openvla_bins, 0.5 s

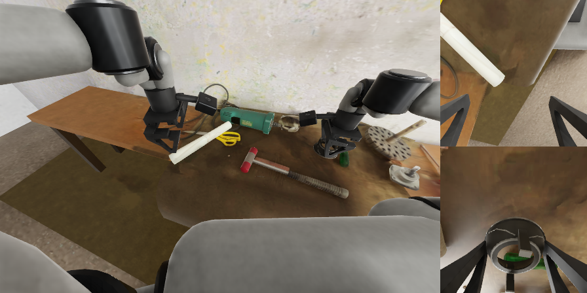R 330 2 475, 3 70 71, 31 -69 66, 62. L -112 -27 392, 4 68 74, 0 74 -68, 89. Base. Camera 411, -3 -70 -72

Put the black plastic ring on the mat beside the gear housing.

148 85 161 130 129 128 163 128 128 128 128 128 128 253 128 128 128
